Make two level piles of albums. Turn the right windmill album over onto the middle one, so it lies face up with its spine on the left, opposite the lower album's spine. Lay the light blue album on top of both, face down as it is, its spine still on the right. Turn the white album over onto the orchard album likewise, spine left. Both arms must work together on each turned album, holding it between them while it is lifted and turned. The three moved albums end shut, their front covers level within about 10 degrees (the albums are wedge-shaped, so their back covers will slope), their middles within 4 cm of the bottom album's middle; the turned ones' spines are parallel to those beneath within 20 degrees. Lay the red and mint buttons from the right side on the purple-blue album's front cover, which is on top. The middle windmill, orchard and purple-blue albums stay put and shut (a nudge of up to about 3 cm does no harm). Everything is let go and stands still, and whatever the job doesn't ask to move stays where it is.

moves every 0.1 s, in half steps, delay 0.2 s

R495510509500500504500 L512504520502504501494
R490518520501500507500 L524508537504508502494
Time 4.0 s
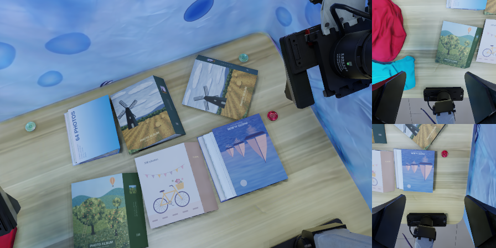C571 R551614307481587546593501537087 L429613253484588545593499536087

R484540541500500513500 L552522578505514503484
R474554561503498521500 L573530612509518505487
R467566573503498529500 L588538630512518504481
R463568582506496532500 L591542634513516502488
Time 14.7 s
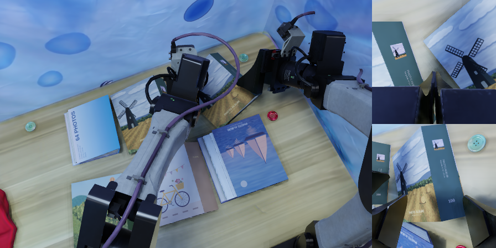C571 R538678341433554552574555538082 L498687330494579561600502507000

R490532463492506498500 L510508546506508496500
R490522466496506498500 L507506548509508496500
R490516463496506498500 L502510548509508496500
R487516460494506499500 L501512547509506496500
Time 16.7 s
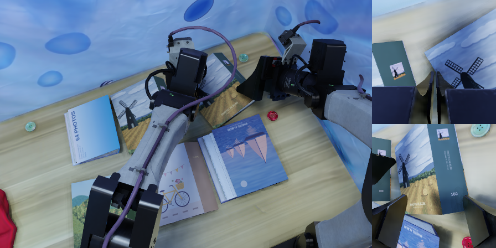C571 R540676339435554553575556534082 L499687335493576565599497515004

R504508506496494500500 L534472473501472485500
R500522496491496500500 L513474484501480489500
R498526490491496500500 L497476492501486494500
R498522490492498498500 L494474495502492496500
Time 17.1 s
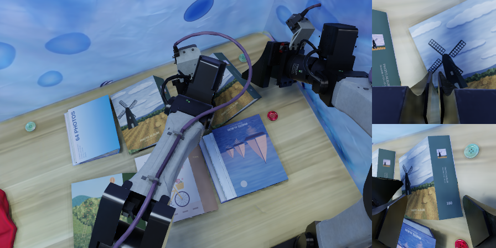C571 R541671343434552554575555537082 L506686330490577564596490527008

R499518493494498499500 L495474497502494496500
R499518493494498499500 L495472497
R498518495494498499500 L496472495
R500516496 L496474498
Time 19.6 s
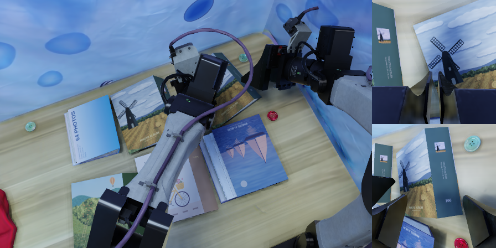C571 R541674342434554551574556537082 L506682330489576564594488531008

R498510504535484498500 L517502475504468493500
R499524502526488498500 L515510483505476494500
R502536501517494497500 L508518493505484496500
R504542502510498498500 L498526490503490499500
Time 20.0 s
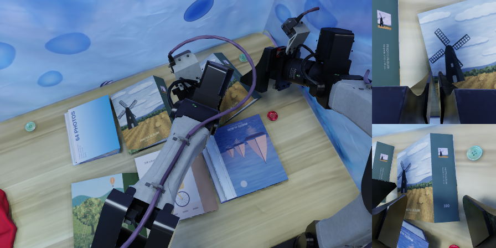C571 R540674343430548553572551548082 L507685327484576563590486541008

R503542499507500499500 L498524495505494498500
R501534498 L497532489
R501526498 L497544480
R499518497504500502500 L494552477
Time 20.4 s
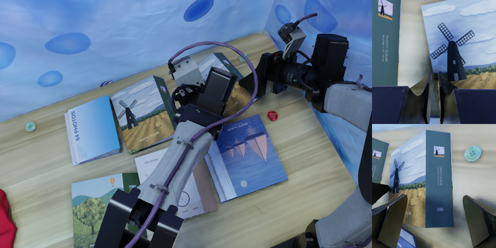C571 R540679344430547554571549551082 L507687326481575563588484545008

R497516496500500504500 L494560472495498502500
R492512494496500507500 L494568468489500503500
R488510494493500510500 L495572466487502503500
R479506492486502518500 L496574464487502504500
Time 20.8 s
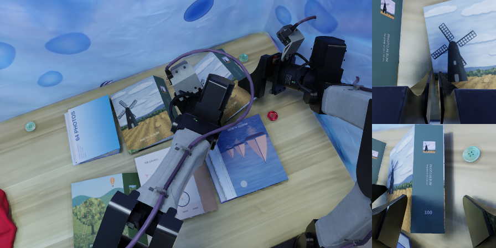C571 R540681344429545554570548552082 L507688326482572567587480545009

R469502491481502524500 L494580463484502505500
R460496491476502533492 L494578463481502506500
R451490491473502540492 L494578463479502505500
R453470501472500542489 L496578464479502505500
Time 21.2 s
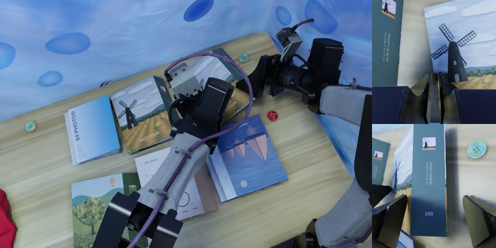C571 R537683343426543551566559546079 L507688326481569570586478545009

R459454510472500542494 L496578464479502505500
R463440506469492534490 L494578463479502505500
R463434497468484527493 L494578463479502505500
R459446479466476519487 L494576463479504505500
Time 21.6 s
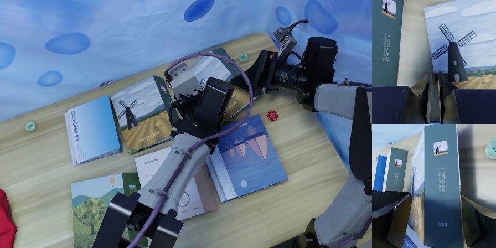C571 R532680344419536546555574538068 L507688326481569570586478545009

R452462462463470515490 L492576462478504504500
R451468450464466509487 L492566467478504504500
R450468443466464501492 L492558471478504504500
R443458444471462494490 L496536487476506503500
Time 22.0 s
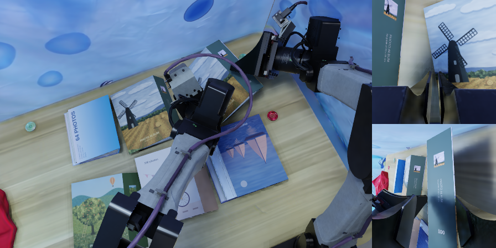C571 R528670346414536535547582533051 L506688326480568570586478546009

R437452443475462487494 L501514503476506503500
R441466445480468481493 L503504511479506503500
R451486446486476475500 L504498513484506501500
R475514451486486475460 L502500505487506500500
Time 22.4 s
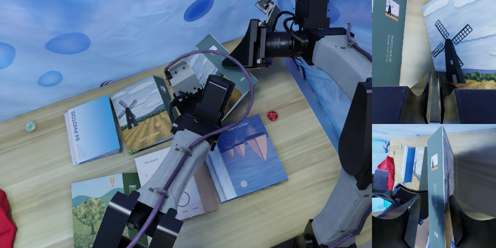C571 R519660344411542519546580538041 L506686327479572567586481547009

R494528463489494477461 L501502503489506499500
R504524475490498484480 L501496498492504498500
R506524479491500487482 L499488493494504499500
R506522479490500488483 L493466496496504495491
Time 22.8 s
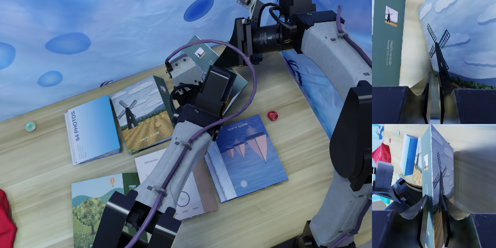C571 R516660342413548514549577541018 L506684327480574565587483547009

R505518478488500487483 L490444502500504491491
R505516478488500487490 L488408510512504477500
R505514478488500489490 L489372517523504464500
R505512478489500490490 L494376521532504451500
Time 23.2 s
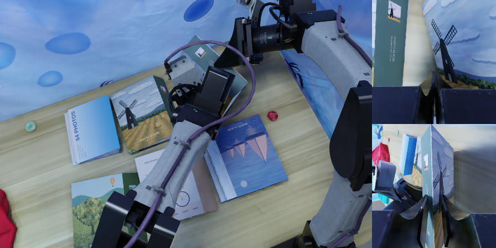C571 R516660342414549514550576542018 L505685326480576562587484547000

R502510479488502492490 L503398529538506443500
R502510479488502492490 L517438533535506444500
R504510479488502492490 L528462537534508447500
R501510480490502493490 L541466543527508460500
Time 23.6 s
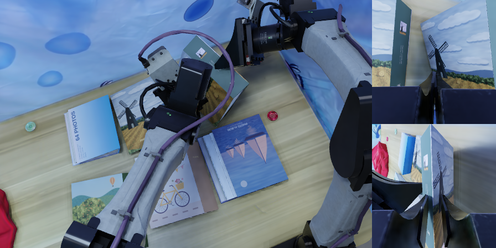C571 R517660341414550514550576541018 L501671327495570572580460544000

R501510480490502493490 L547460544524508470500
R502510479488502492490 L540456541522506480500
R503510481490502493490 L529466531514504485500
R503508481490500493490 L523474525513504488500
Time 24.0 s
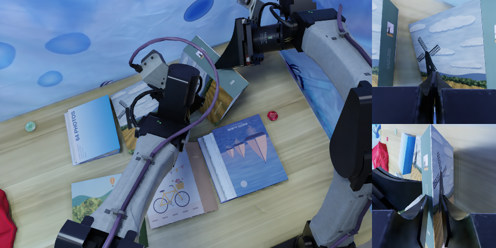C571 R517660341414550513550576541018 L503671329503565576575448541000

R501508485492500494490 L519476523510504489500
R502508487496500495490 L519478523509506491500
R500506491 L519478521509506491500
R501504494 L518482518508504493500
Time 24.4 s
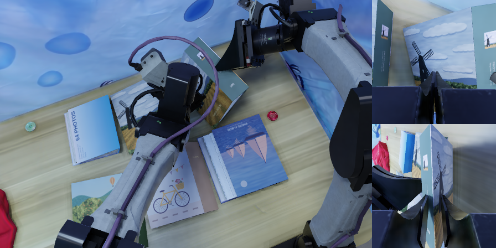C571 R517660340415551512552577537018 L504669331504563578574446540000

R500504496 L513490514505502496500
R500504496 L507500508
R500504496 L501506503
R500506496 L498508499
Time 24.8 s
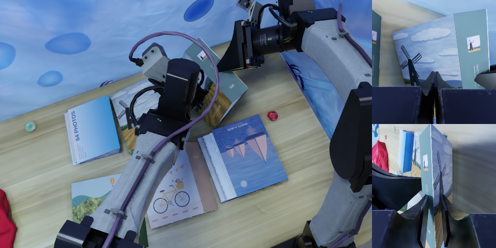C571 R517660339416553512553576538018 L506666333508559580573442537000

R499504497 L499504497
R500504500 L499504497
R500504500 L498504499
R499504502 L498504499
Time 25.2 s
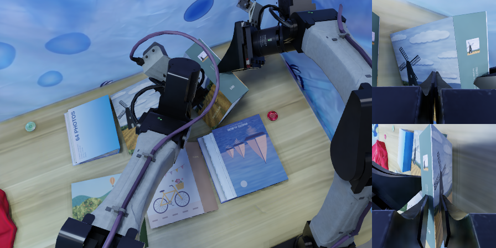C571 R517660339416553512553576538018 L507667333508560580573442537000

R499504502 L498504499
R500504500
R500504500
R499504502
R498494504 L498494499
R497482505 L497486501
R496476507 L497480501
R495468509 L497478501
R495468513 L499486497
R496470516 L498492495
R496470516504500506490 L498496495
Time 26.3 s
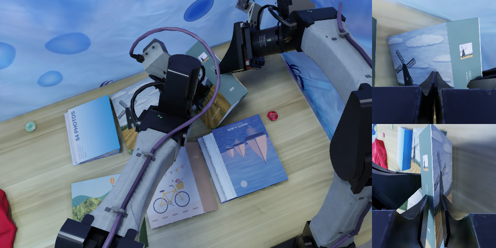C571 R517660338417555511555575537018 L507664334508559580572441536000

R495470518503500508490 L498496495
R495470518503500508490 L498496495
R495470518504500509490 L498496495
R494474517503500511490 L498496495
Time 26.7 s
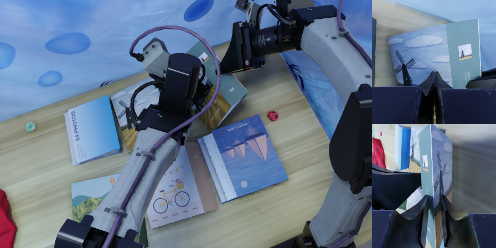C571 R517660338418557510556574537018 L507664334508559580572441536000

R494480517503500511490 L498496495
R494484512503500511490 L499494497
R494486508502500510490 L500492500
R495488506503500508490 L500492500
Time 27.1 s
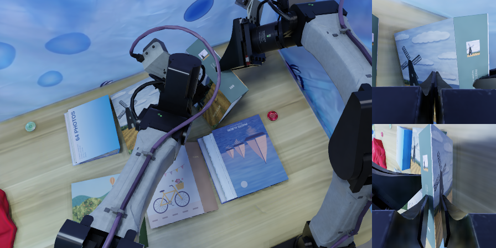C571 R517658339418557510556574537017 L507665334508561579573442537000

R496492507 L500492500
R497492505 L500492500
R498494504 L500492500
L500492500
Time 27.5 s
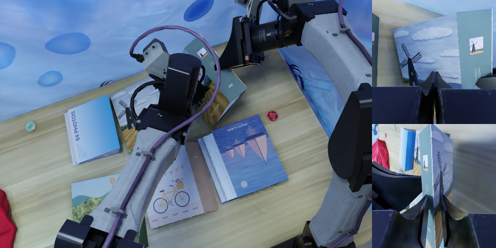C571 R516657339417554510554575537017 L507665334508561579573443538000

L500492500
L500492500
L500492500
L500492500
